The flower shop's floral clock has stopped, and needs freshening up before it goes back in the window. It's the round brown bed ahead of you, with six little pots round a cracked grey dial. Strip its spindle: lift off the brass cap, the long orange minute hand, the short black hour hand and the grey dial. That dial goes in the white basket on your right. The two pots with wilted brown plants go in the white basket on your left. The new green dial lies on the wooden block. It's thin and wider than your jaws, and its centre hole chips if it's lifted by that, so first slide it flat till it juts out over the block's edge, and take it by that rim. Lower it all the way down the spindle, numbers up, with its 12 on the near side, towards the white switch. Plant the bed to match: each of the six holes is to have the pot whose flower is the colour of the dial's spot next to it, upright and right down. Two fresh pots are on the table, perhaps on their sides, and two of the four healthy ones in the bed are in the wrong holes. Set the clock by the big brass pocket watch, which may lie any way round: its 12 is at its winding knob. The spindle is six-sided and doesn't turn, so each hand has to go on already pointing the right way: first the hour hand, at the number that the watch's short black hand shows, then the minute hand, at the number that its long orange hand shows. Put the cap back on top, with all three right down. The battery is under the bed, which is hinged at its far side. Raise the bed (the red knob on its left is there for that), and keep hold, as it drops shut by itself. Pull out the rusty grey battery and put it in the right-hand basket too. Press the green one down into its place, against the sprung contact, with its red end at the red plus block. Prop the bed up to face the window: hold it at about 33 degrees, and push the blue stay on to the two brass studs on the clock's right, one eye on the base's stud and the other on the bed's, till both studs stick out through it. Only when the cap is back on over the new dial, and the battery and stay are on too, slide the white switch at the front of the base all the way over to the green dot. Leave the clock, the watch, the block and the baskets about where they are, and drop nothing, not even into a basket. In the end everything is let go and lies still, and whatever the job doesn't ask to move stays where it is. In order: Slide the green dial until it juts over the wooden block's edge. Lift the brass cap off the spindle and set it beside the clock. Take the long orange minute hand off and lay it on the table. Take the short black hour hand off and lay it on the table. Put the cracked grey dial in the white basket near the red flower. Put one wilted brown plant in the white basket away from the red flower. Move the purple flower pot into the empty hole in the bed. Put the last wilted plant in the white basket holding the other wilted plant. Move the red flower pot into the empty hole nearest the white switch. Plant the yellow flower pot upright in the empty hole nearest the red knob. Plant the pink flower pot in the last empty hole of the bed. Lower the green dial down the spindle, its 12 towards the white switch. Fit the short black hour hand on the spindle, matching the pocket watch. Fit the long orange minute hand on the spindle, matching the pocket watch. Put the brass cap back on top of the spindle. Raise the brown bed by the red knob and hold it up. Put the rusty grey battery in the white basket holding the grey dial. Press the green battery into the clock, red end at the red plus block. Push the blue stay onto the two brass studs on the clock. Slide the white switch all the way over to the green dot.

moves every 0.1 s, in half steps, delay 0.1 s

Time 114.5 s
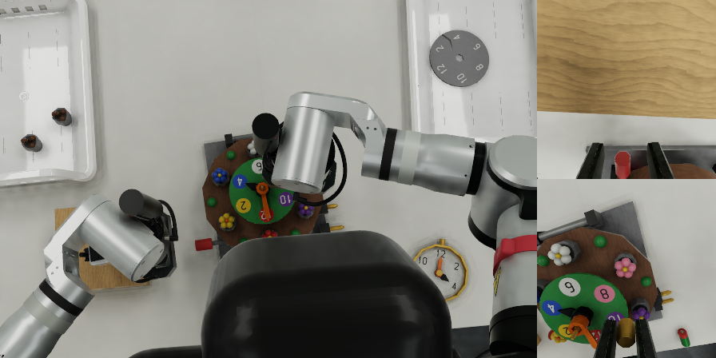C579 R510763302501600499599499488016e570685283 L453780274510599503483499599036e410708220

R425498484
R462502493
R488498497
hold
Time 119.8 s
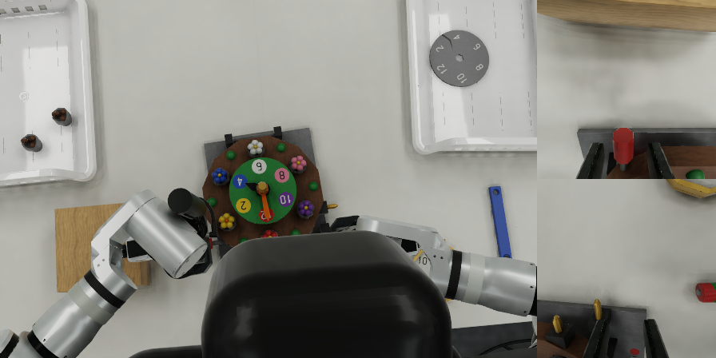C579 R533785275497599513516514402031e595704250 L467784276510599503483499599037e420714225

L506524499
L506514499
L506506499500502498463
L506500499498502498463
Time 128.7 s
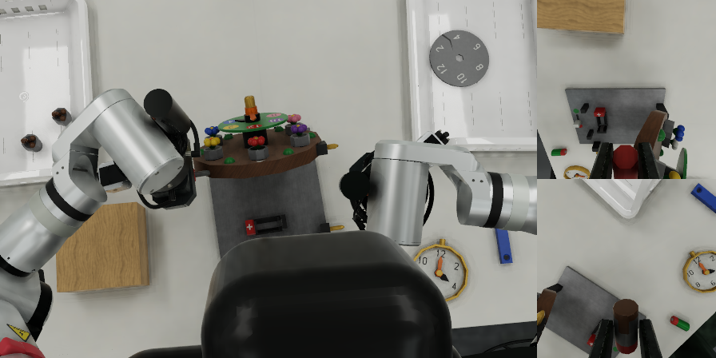C579 R545748297511598518572505430022e601680271 L464748299510600501484500599020e414698253

R610506580504462482490
R603526581504464482490
R595540584504466482490
R579558583501468484490
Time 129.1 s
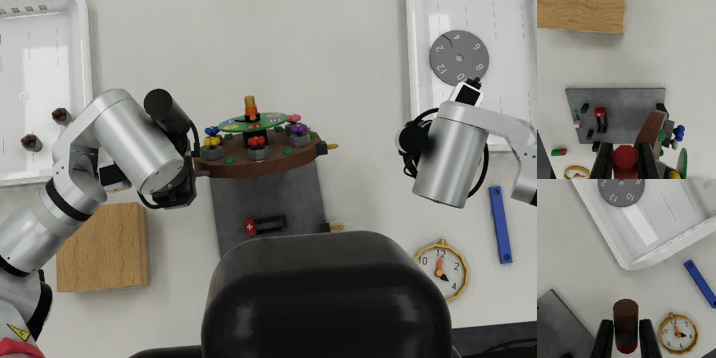C579 R565751314515596525590497456022e608671268 L464748299510600501484500599020e414698253

R565570582501472486490
R547582580501474488490
R538588577501476488490
R527586565501480492490
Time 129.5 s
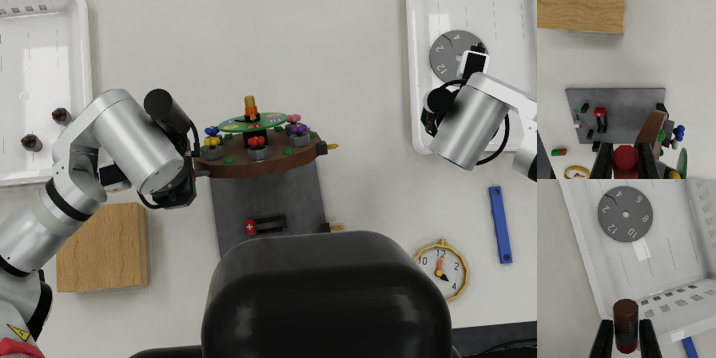C579 R579767332519593530597488477022e604676270 L464748299510600501484500599020e414698253

R521582556501484494490
R511570535500492496490
R503558516e451544504
R499550508
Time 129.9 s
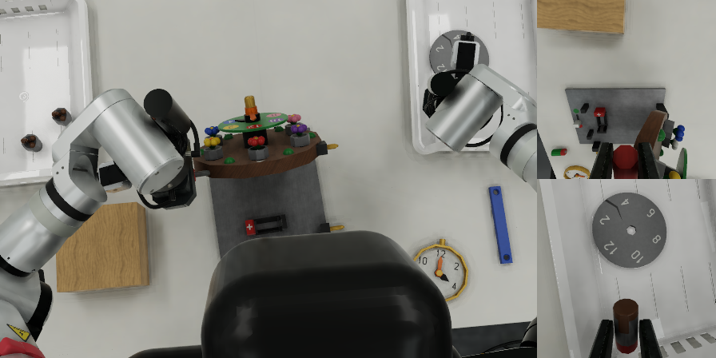C579 R583782342520592533598484486022e593686274 L464748299510600501484500599020e414698253

R502550502
R500536500
R500524500
R500512500
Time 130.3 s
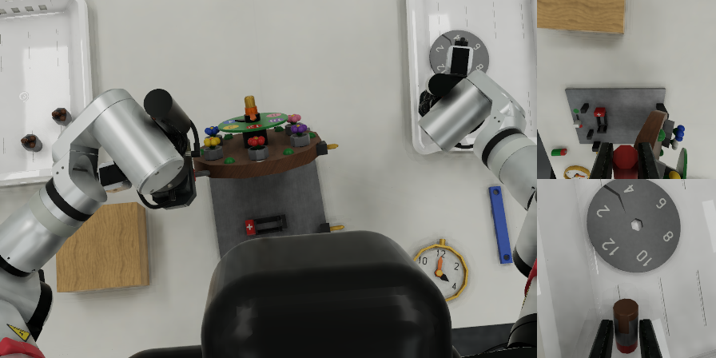C579 R583790343520592533598484486022e585691274 L464748299510600501484500599020e414698253

R498504500
hold
hold
hold
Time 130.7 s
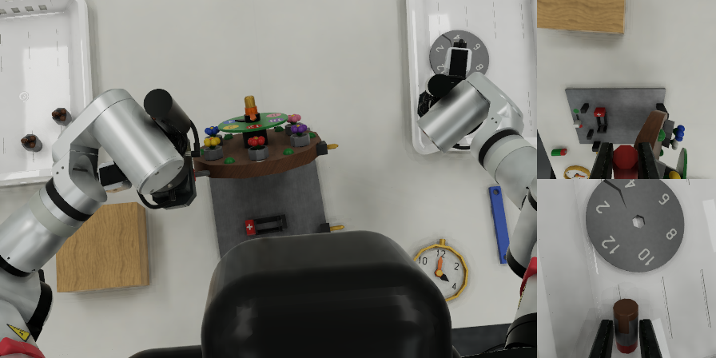C579 R583791343520593532598484486022e584692274 L464748299510600501484500599020e414698253

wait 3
R500500502500500500514
R500500500500500500511
R500500500500498500508
hold
hold
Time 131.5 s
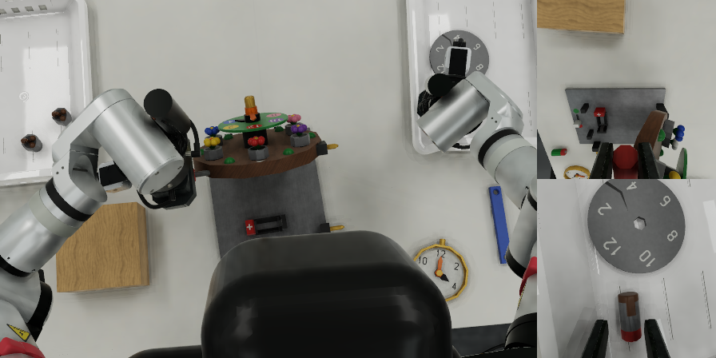C579 R583791343520592533598484487032e584692274 L464748299510600501484500599020e414698253

hold
R499476494
R497450492
R494432479498498500500
R489424463496496500500
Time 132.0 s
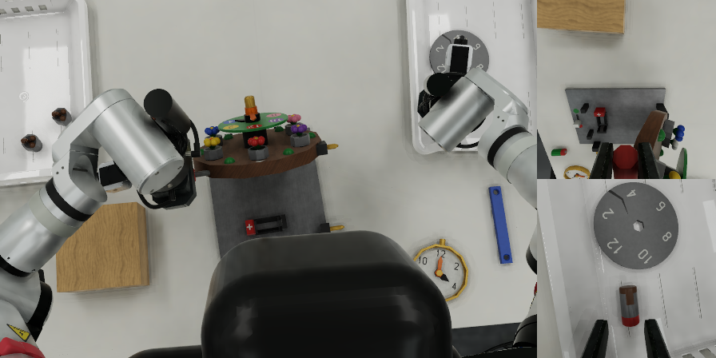C579 R582785342519593532598484487032e591688273 L464748299510600501484500599020e414698253

R479420440494492501500
R472418423492490503500
R466430409490488503500
R462440402490488503505
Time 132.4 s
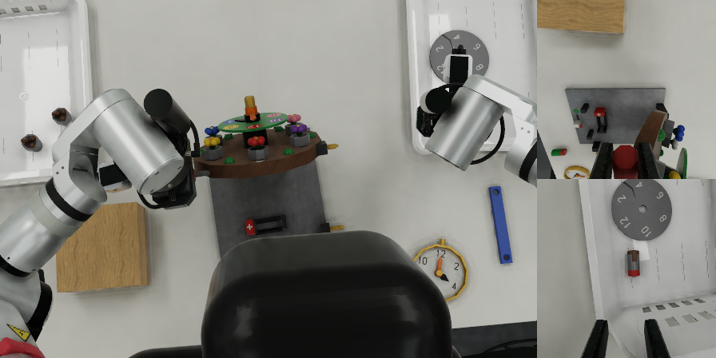C579 R576768328516595528599485493032e604677269 L464748299510600501484500599020e414698253

R457460392488488505506
R455472388488486505500
R454488384488486503500e518506473
R454500384488486503500e510520475
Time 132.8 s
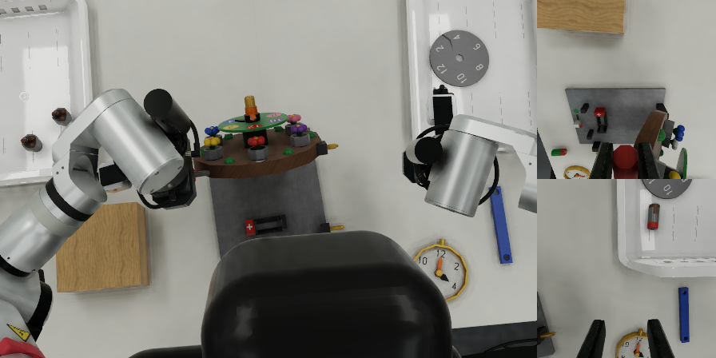C579 R566760306511597521599488503038e611672265 L464748299510600501484500599020e414698253

R448516381485486507505
R448524383485486507505
R450536383486488505500
R450546385486486505500
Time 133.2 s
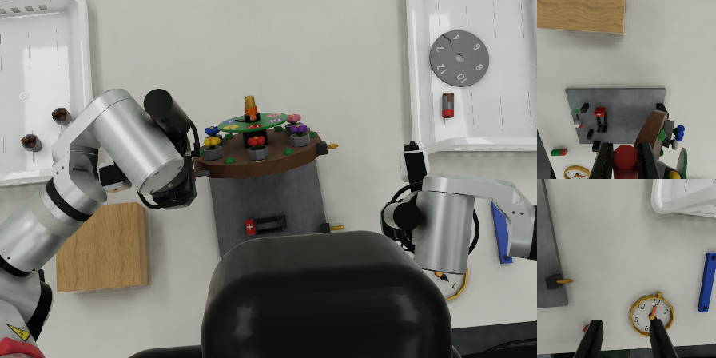C579 R556763283506599513599492513042e611678260 L464748299510600501484500599020e414698253

R451560389486486505500
R455570396488488505500
R460578406488490503500e470572457
R463582413488492503500e468568453
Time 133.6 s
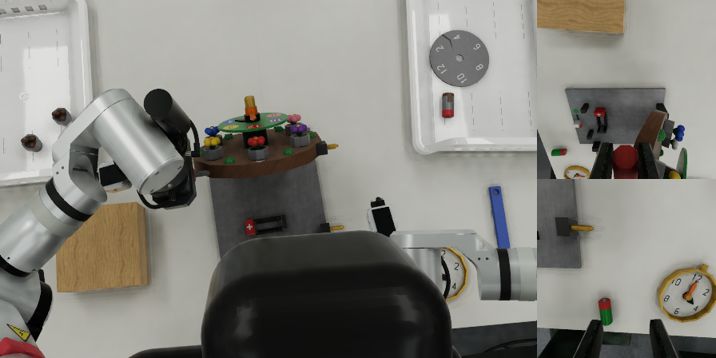C579 R547776262502600506597496522042e606690256 L464748299510600501484500599020e414698253

R470568429490494503500
R479552446492496503500
R488528473
R497508488
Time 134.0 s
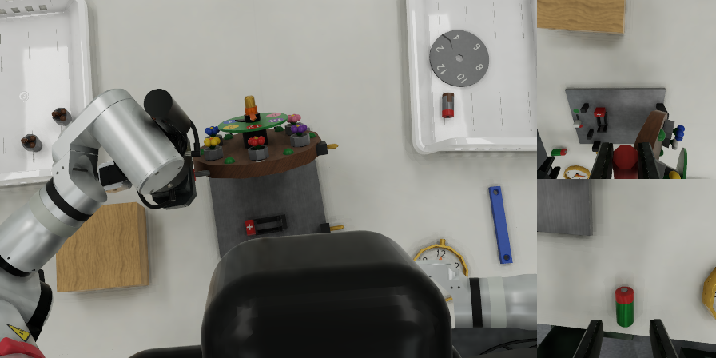C579 R542788250500600500597500526042e601700249 L464748299510600501484500599020e414698253

hold
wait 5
R500522500
R500546502
R502540500
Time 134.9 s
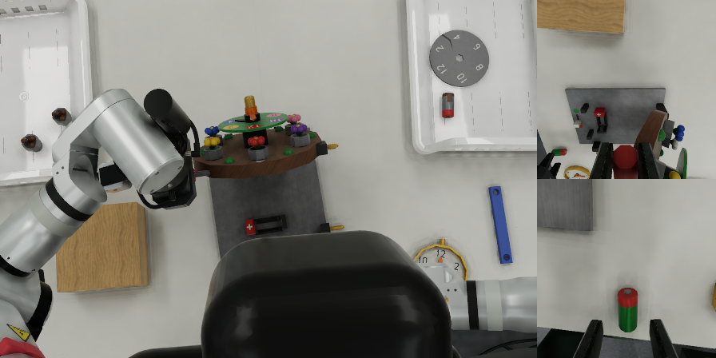C579 R542792250500600500596500526042e600701248 L464748299510600501484500599020e414698253

R500524500
R500510500500500500460
R502504500500500500460
R500502500500500500473
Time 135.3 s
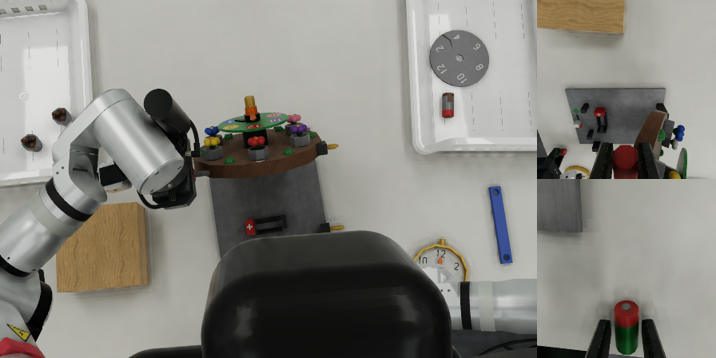C579 R542796250500600500596500526024e599702248 L464748299510600501484500599020e414698253

R502500500500500498479
R502500500500502498479
R502502500500502500479
R500502502
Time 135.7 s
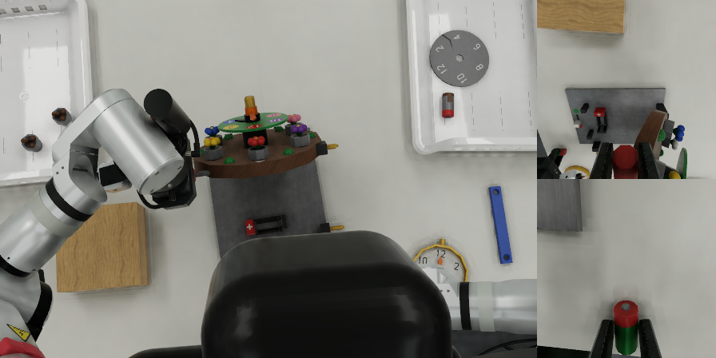C579 R542796250500600500597500526022e599702248 L464748299510600501484500599020e414698253

R500500502
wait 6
R498474504500496500490
R493448507502492500490
R463446535506466499490
R439456557506440497490
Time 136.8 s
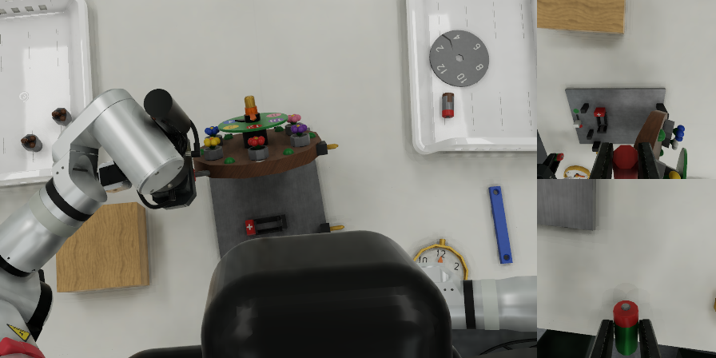C579 R541790251501600500594499533022e598701251 L464748299510600501484500599020e414698253

R418464567508432499490
R420474569508432499490
R422482568508432497490
R422486568508434497490e425494550
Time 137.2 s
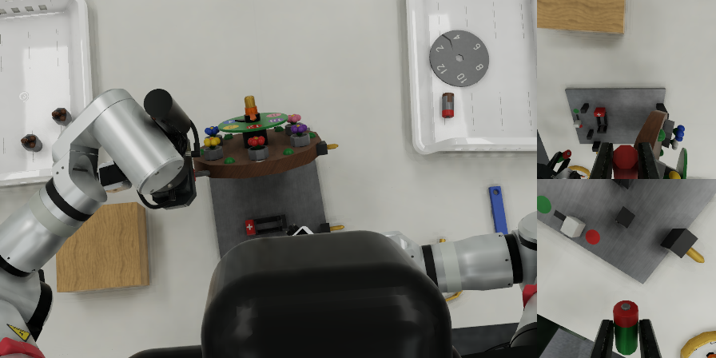C579 R526785263502600505567495574022e586700264 L464748299510600501484500599020e414698253

R420490565508434497490e426492542
R420494565508434497490
R420500565508432499490
R422506566508434499490
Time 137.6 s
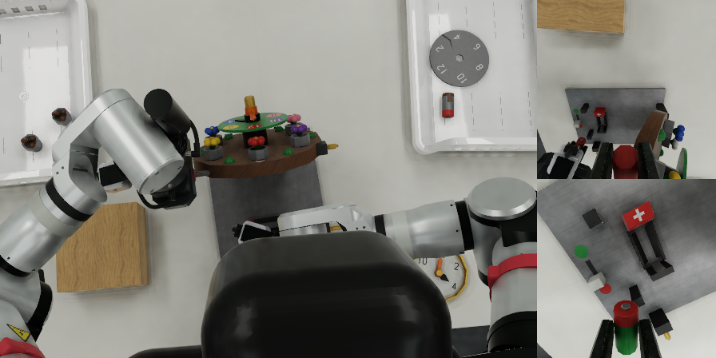C579 R510784275500599510521490597022e570698273 L464748299510600501484500599020e414698253

R437510555506446497490
R448510542506458497490
R472504522504480498490
R492498505
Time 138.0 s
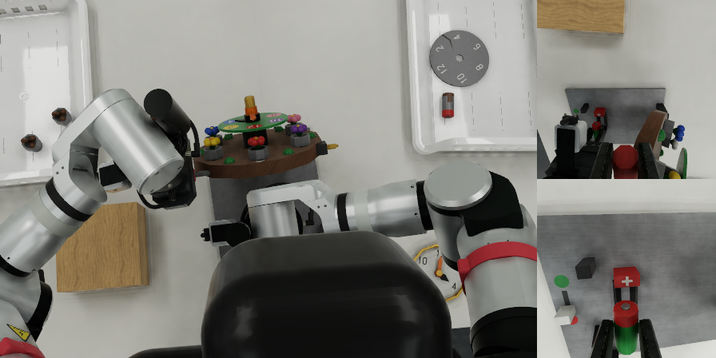C579 R499786285498599514484486598022e558695277 L464748299510600501484500599020e414698253

hold
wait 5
R500508502500500498490
R500514502501500494490
R498516500
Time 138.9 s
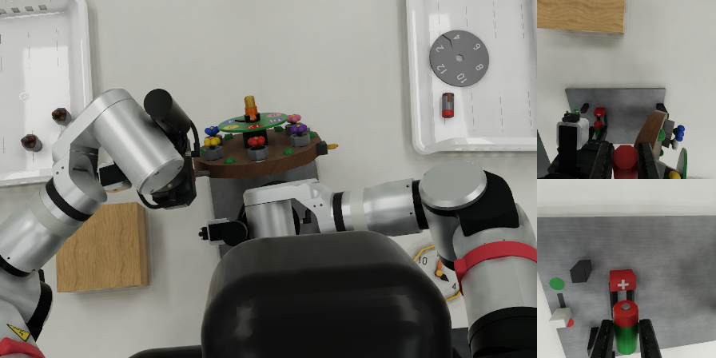C579 R499787286499599515484486598022e557695277 L464748299510600501484500599020e414698253

R496516498
R498518498
R498518498
R498518498
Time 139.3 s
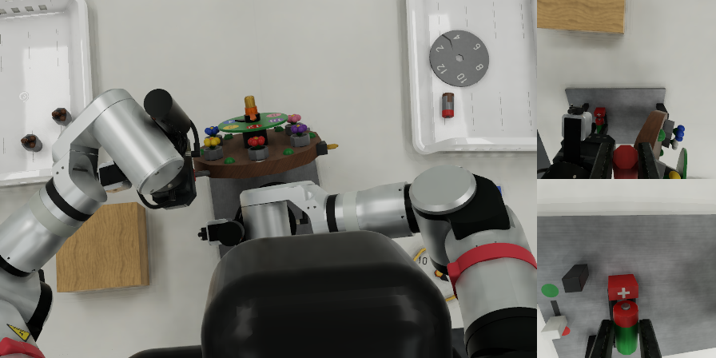C579 R498790286500599515484486598022e555697276 L464748299510600501484500599020e414698253

R500520498
R502516496500500500506
R500512496
R500508498
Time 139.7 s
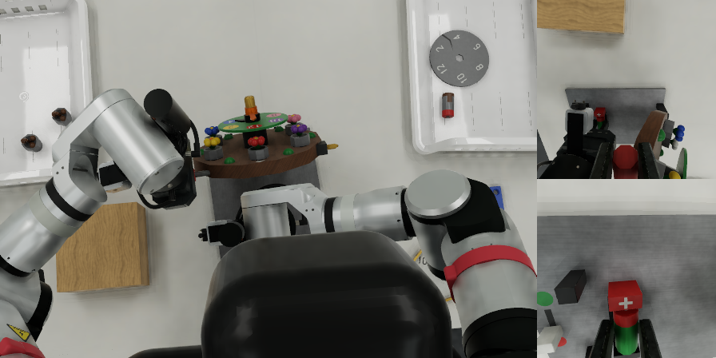C579 R498793286500599515484485598022e554698275 L464748299510600501484500599020e414698253

R500508498
R500506498
R500506498
R500504498
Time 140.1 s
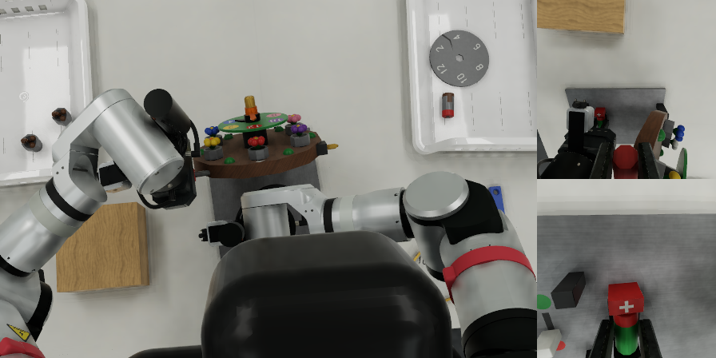C579 R498794286500599515484485598022e553698275 L464748299510600501484500599020e414698253

R500504498
R500504498
R500504498
R500504498
R500504498
R500504498
R500504498
R500504498500500500514
R500504498500500500510
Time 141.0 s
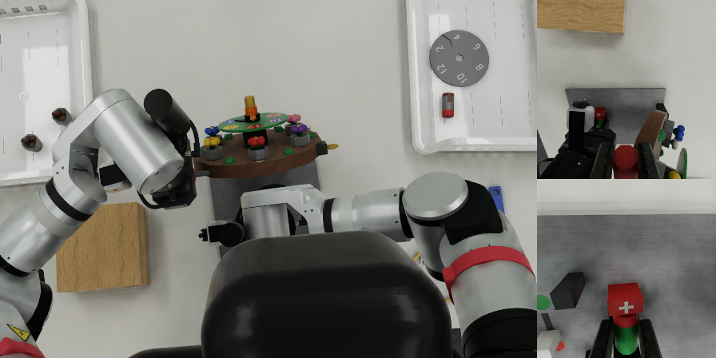C579 R498794286500599515484485598025e553698274 L464748299510600501484500599020e414698253

R500502498500500500505
hold
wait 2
R500474500
R500446500
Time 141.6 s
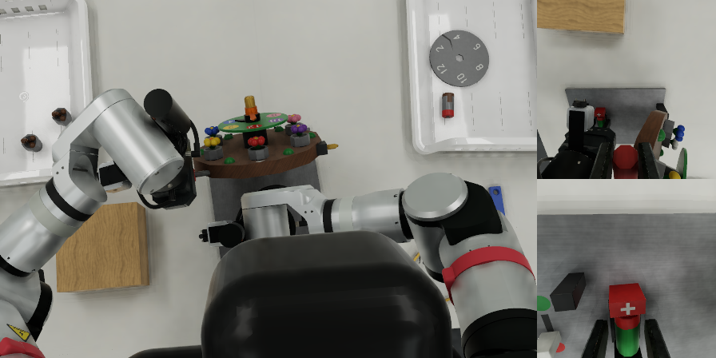C579 R498794285500599515484486598032e554698275 L464748299510600501484500599020e413697253

R523448488491530507500 Le483478511
R551466472483558513500 Le479470514
R569484464481568510500 L501498506
R568490462481568510500 L504498504
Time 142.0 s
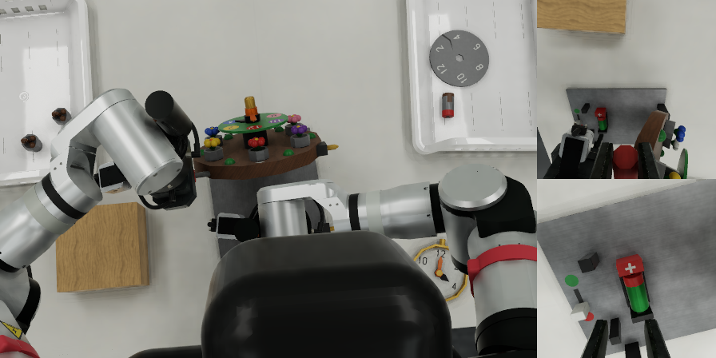C579 R504785281497600507513493599032e565696276 L464748299510600501484501599020e411694254

R565494463481568508500 L504500502
R567496468481570506500 L504500502e485476511
R567496474484570505500e581510451 L504498502e483472513
R566496476486570503500e575508446 L501496508
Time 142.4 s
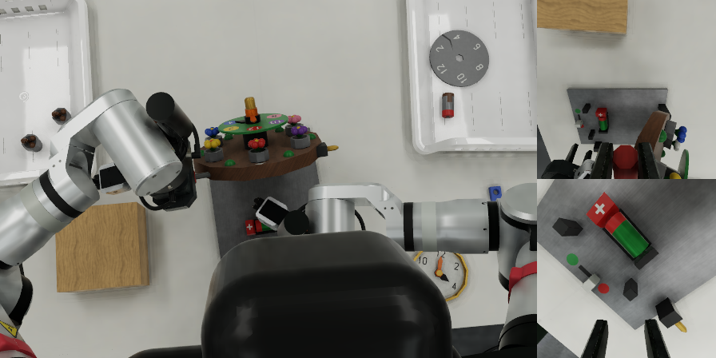C579 R517783274492600497560508579032e582698269 L464748298510600501484501599020e410692255

R566498478486570499500 L504498504
R566498482486570497500 L504500502
R565498488488570495500 L505510484e488492497
R565500488488570495500 L509522469e485496489
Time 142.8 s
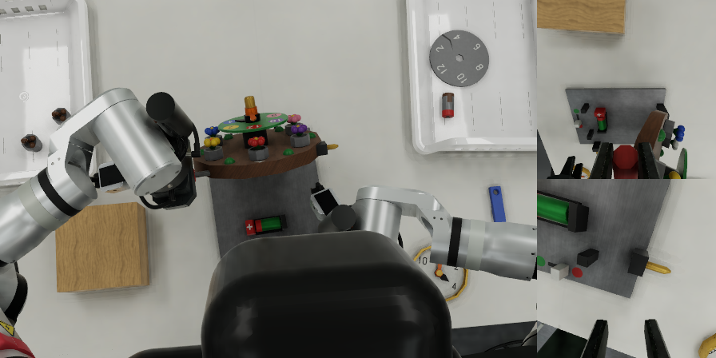C579 R530783270489599492592513536032e595698260 L464748298510600501484500599020e409691256

R563500489488570495500 L510534457
R565500492489570493500 L512542453
R565500494491570491500e537494449 L512548455
R565500496491570489500e533494449 L510548459
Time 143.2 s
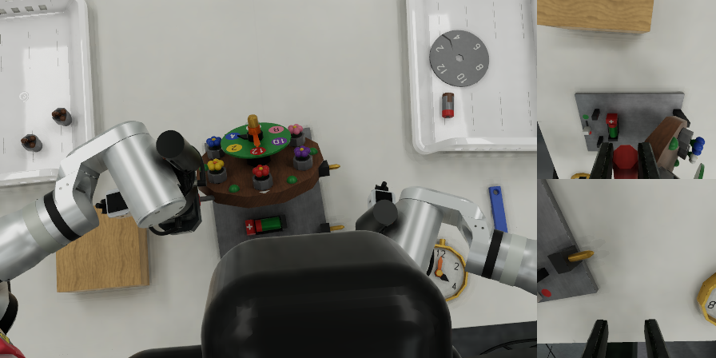C579 R543783269489599490598509483032e604696251 L466756289510600501484501599020e406692252

R565502496491570489500 L509540469
R564502498493570489500 L508532477
R566504502495570488500 L505516488
R566504504495570488500 L504504498
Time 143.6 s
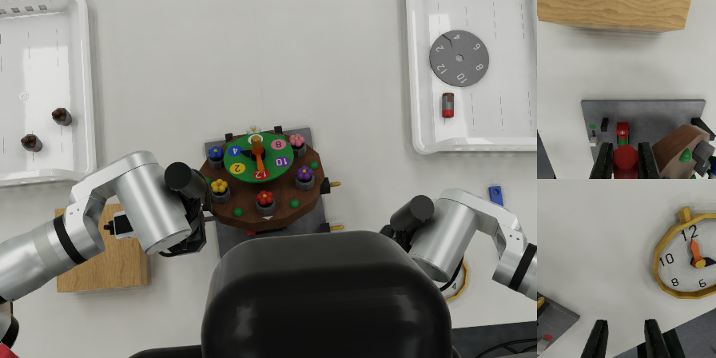C579 R556783269491599490576500435032e610694242 L467763283510600502484500599020e406696247

R566504506495570488500
R564504507495570488500
R563504509497570490500
R563506511499570490500e507500462
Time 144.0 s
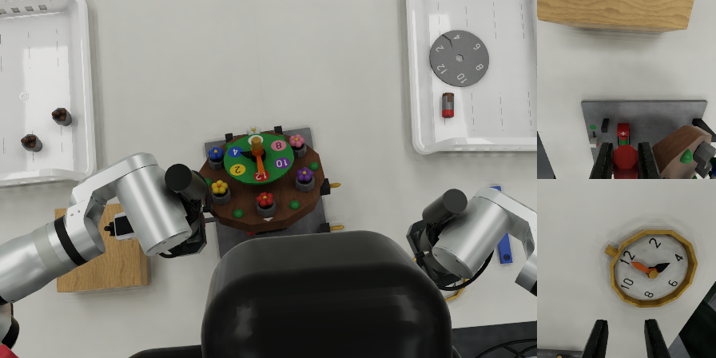C579 R568784270495599490531493405032e613693236 L467764283510600501484500599020e406696247

R565506512499570488500e501506464
R561506511499570490500
R559508517501570492500
R556508521501572492500
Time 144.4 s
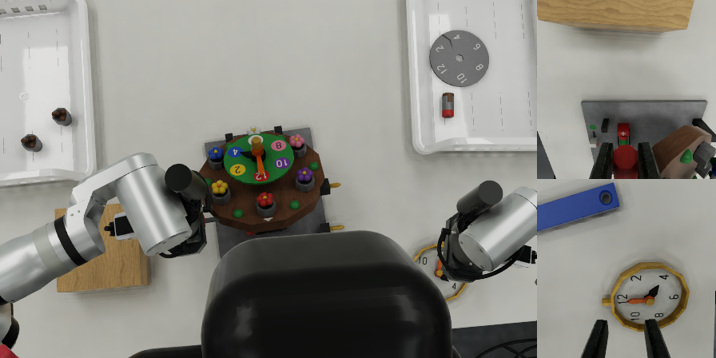C579 R582786273498600492478492403032e614693230 L467764283510600501484500599020e406696247

R554508523503572494500
R554508525503570494500
R552510527502570496500
R550510530504572498500
